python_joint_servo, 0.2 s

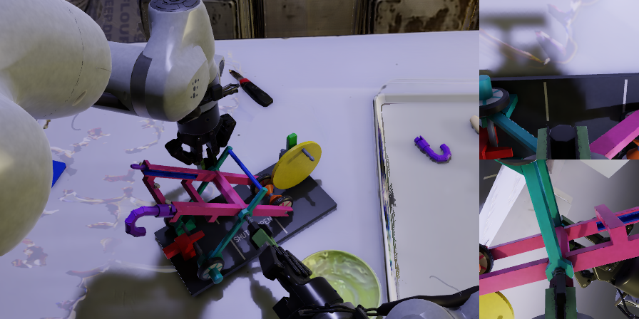R joints -44 76 56 -153 147 105 -3, 392 78 128, 78 62 -1, -32 43 84, 6. L joints -8 15 -4 -123 2 136 -50, 548 193 134, -3 2 -100, 61 -79 -3, 20. Camera -8 13 846, 62 13 -78, 9 -99 -9
right.servo_j([-0.769, 1.322, 0.970, -2.678, 2.566, 1.829, -0.051])
right.gripper.move(0.006)
left.servo_j([-0.147, 0.257, -0.063, -2.146, 0.031, 2.370, -0.871])
left.gripper.move(0.020)

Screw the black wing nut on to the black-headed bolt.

right.servo_j([-0.747, 1.341, 0.976, -2.641, 2.573, 1.830, -0.048])
right.gripper.move(0.000)
left.gripper.move(0.000)
